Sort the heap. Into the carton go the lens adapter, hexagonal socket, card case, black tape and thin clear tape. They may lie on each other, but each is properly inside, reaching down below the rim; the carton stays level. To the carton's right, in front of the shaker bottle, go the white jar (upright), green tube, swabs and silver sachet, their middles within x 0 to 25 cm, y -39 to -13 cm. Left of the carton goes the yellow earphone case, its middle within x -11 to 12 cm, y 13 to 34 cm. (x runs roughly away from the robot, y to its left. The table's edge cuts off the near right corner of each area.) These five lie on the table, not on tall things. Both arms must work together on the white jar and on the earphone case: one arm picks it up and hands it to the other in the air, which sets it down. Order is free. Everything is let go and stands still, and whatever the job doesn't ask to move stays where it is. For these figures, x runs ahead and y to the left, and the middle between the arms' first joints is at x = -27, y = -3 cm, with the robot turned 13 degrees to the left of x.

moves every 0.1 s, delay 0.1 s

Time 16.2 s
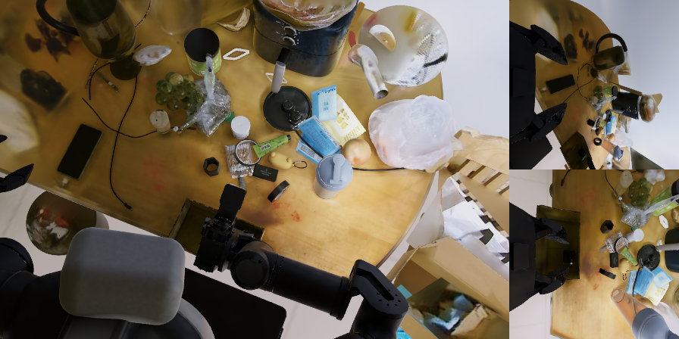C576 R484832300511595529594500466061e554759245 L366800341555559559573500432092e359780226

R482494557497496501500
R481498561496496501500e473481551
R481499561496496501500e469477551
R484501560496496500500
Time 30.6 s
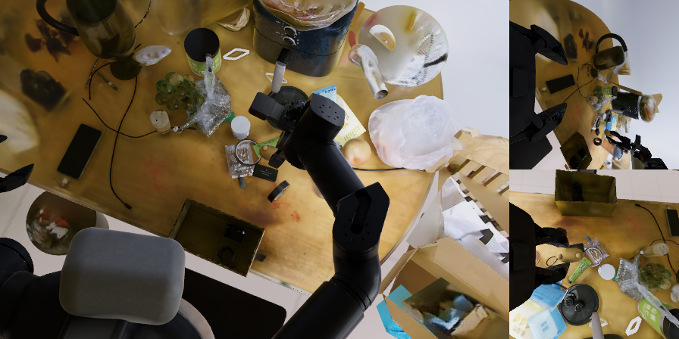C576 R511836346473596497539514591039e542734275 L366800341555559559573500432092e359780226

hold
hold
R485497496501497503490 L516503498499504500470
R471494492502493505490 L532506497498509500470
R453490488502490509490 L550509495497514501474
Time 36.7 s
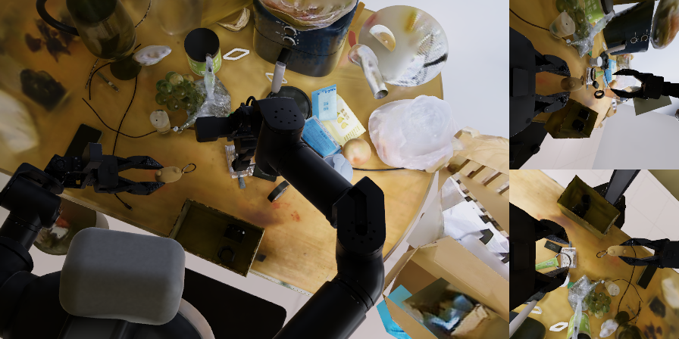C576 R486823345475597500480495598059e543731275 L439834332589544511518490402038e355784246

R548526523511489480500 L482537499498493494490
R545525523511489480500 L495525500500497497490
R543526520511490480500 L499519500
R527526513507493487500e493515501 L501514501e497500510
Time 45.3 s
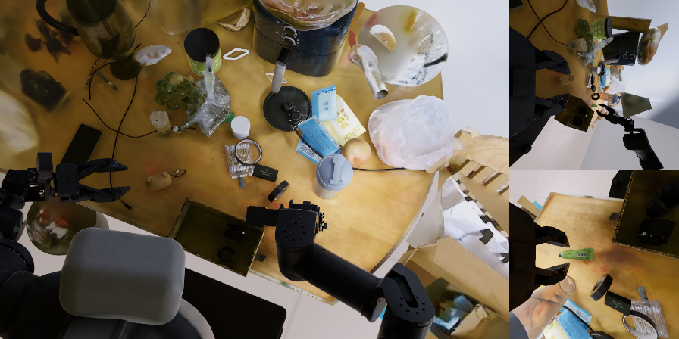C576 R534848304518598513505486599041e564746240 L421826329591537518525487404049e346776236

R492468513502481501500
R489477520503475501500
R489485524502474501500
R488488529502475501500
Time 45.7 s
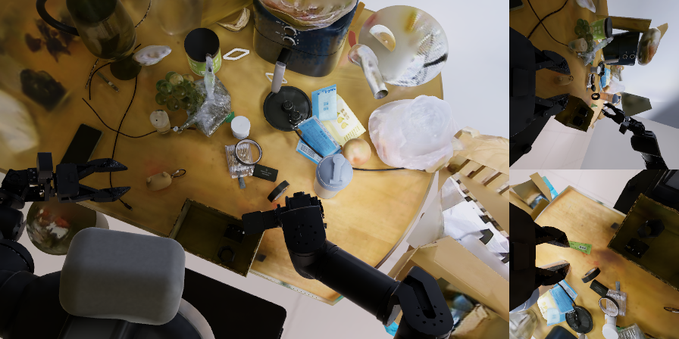C576 R528836310510598520474483595041e568737238 L421826329591537518525487404049e346776236

R489490533503475500500e498495509
R486492533503475500500e496498513
R486495532503476501500
R486496533503475502500
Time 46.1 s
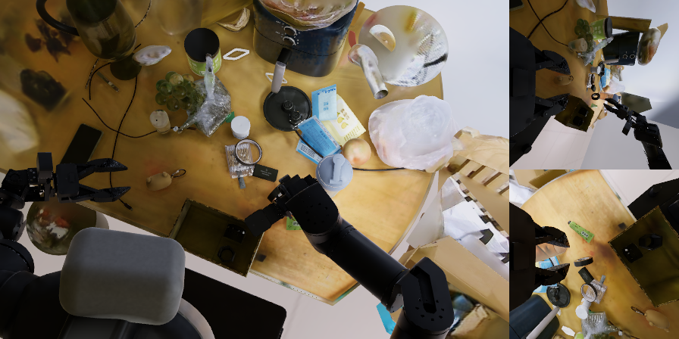C576 R521833322499597524441480578041e567734242 L421826329591537518525487404049e346776236

R487499534503475501500
R488502535503475500500
R486505533502474500500
R488506533502475500500
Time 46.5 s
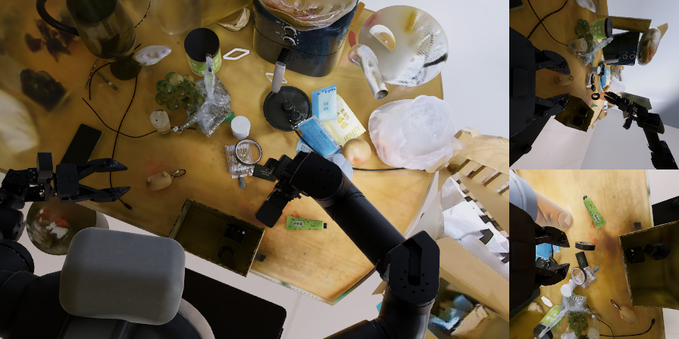C576 R513833335485596525416475548041e561732255 L421826329591537518525487404049e346776236

R489508530502475500500e470504537
R491510526503475500500e467505535
R491516522502485501500
R492521517500493500500
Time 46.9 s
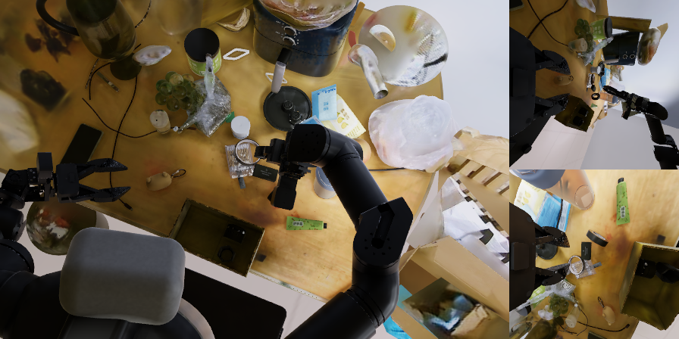C576 R507837346475594521405472514041e549733269 L421826329591537518525487404049e346776236

R496515508
R501506501
R503501499
R502501499
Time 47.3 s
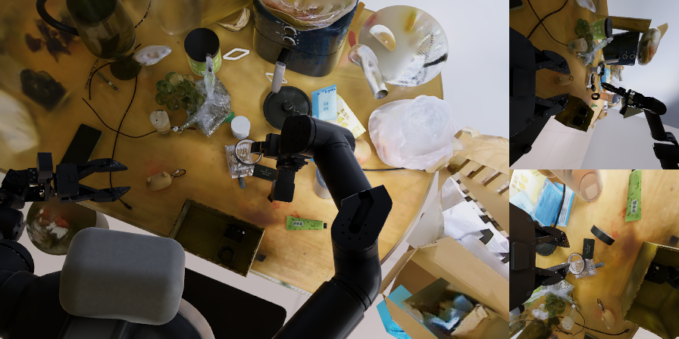C576 R505841350474594520405472510041e542735274 L421826329591537518525487404049e346776236

R502501499
R502501499
hold
R498514502500500499485
R495527505500500499485
R492530503500500500489
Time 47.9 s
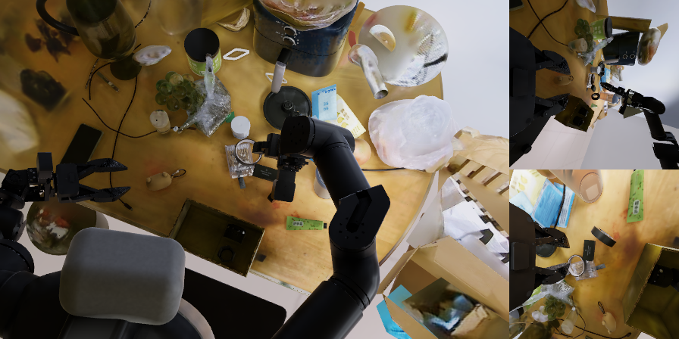C576 R505844351475595520404472510034e541736275 L421826329591537518525487404049e346776236

R494525503
R496519503
R496515503
R497511502
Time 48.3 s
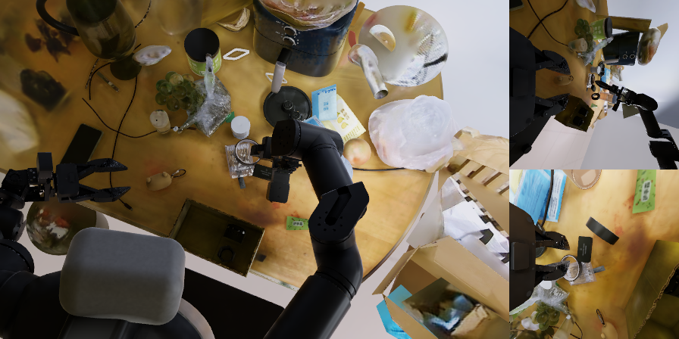C576 R503853352475595520404472510027e534742278 L421826329591537518525487404049e346776236

R498508501
R499504500
hold
hold
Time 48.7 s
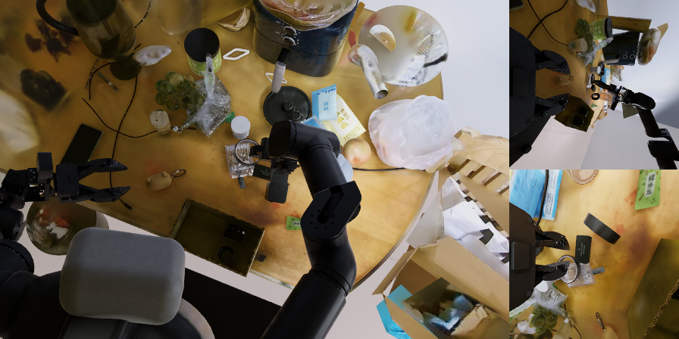C576 R502856352475595520404472510027e531743278 L421826329591537518525487404049e346776236

hold
R499501500500500500472
R499501500500500500472
R499500500500500500482
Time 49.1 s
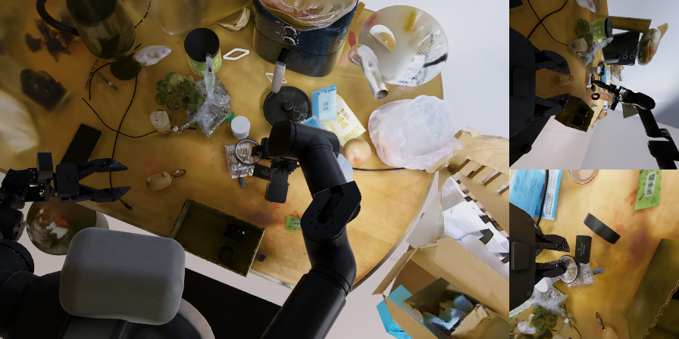C576 R502856352475595520404472510011e531743278 L421826329591537518525487404049e346776236

hold
hold
hold
R500488500
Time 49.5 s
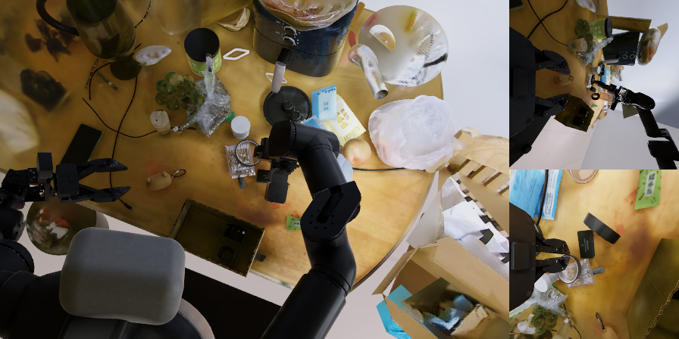C576 R502856352475595520404472510004e532743278 L421826329591537518525487404049e346776236

R500476500
R497459497
R494450491
R491457490
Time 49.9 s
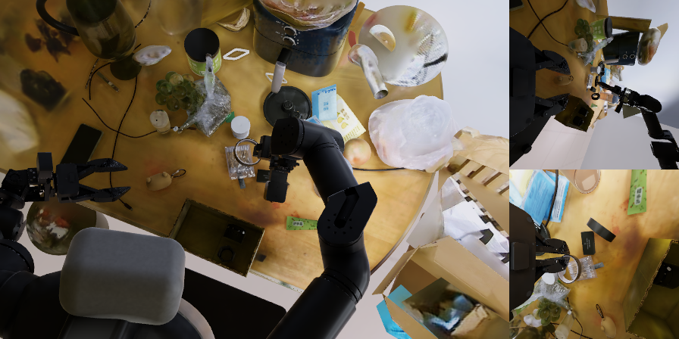C576 R502846350476595520404473510004e538738276 L421826329591537518525487404049e346776236

R491469490
R495485493
R499494498
R500498500
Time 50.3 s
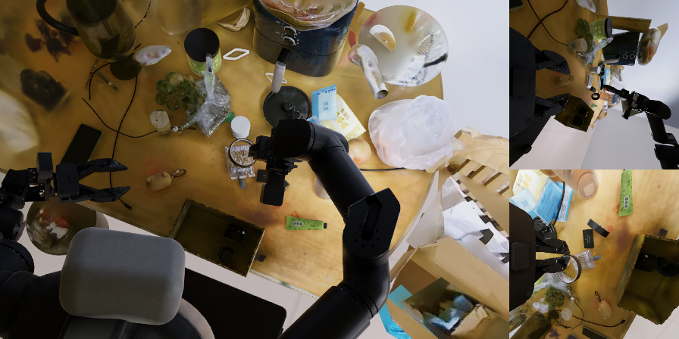C576 R499836346475595520404473510004e546733272 L421826329591537518525487404049e346776236

Re500504499
R500498501
hold
hold
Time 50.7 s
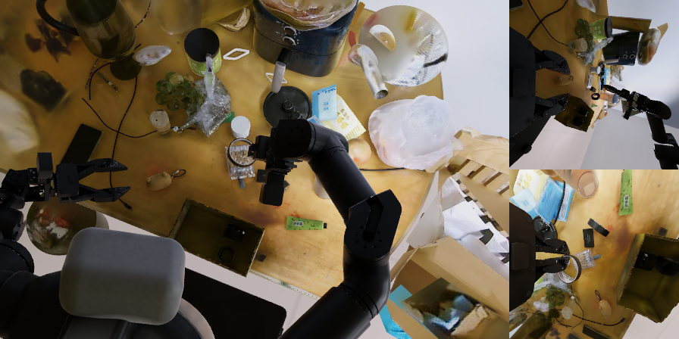C576 R499835347475595520404472510004e546734271 L421826329591537518525487404049e346776236

hold
hold
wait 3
R492498488501496497496
R483495475502492495496
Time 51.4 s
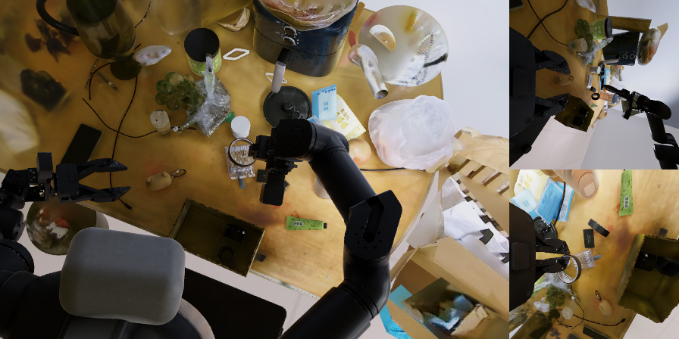C576 R499835346476595521404474509004e547733271 L421826329591537518525487404049e346776236

R468491460503487494496
R463488452505484493496
R459487447505483493496
R461488447505483492496e507509490
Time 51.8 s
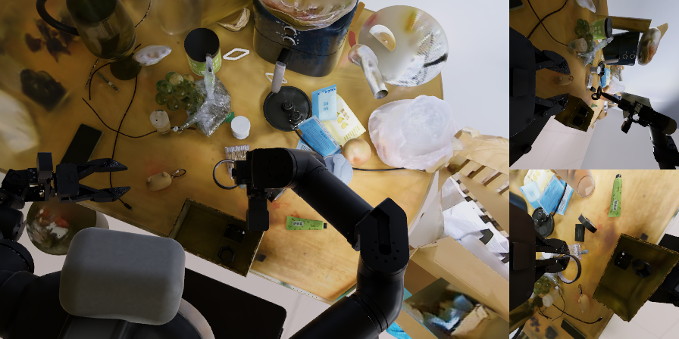C576 R488831330482596523402484491004e552733266 L421826329591537518525487404049e346776236

R460489447504483492496e502512494
R458489447504483494496
R466496457504484494496
R473506464503486494496
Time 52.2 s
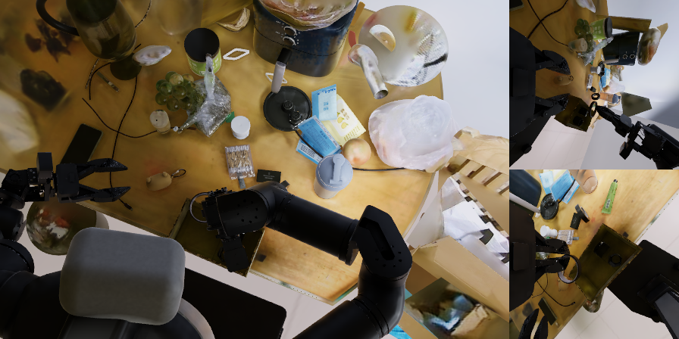C576 R475827311489596526405498468004e553737264 L421826329591537518525487404049e346776236

R484528478502493497496
R490545487
R498549491
R498544494e490528494
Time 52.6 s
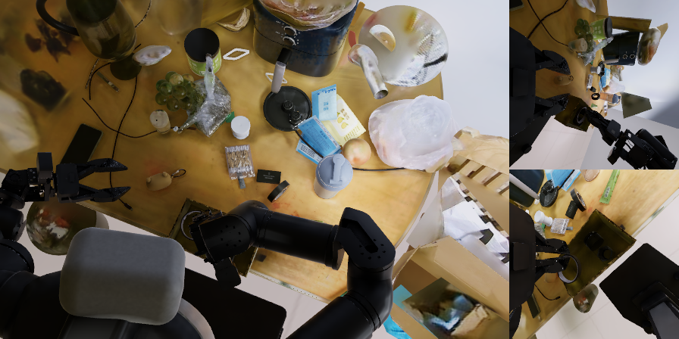C576 R469839304490595529409503460004e549744265 L421826329591537518525487404049e346776236

R498533496e492523494
R497524496
R497516498
R499514498
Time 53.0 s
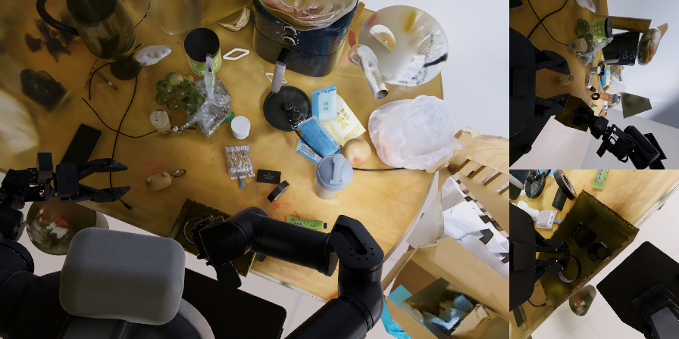C576 R469851303491595528408503460004e546751263 L421826329591537518525487404049e346776236

R498511497
R497508498
R497504498
R498501499
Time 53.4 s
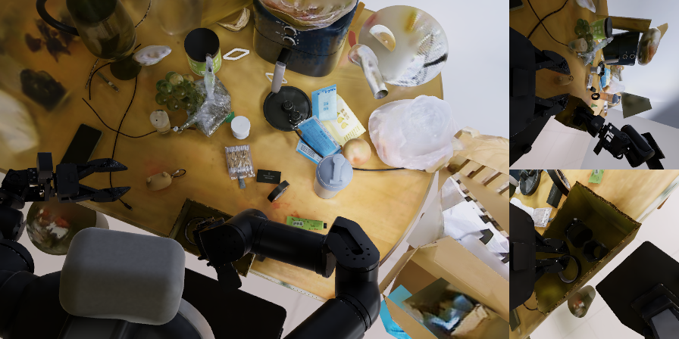C576 R469855303491595528408503460004e545753263 L421826329591537518525487404049e346776236

R498501499
R498501499
R498500499
R498500499
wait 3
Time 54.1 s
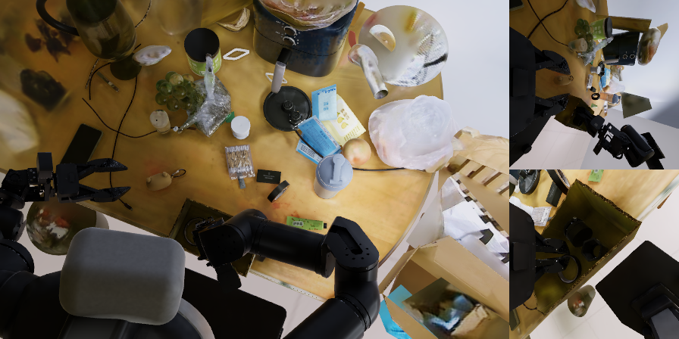C576 R469855303490596528409503460004e545753263 L421826329591537518525487404049e346776236

hold
R500500500500500500514
R500500500500500500509
R500500500500500500506
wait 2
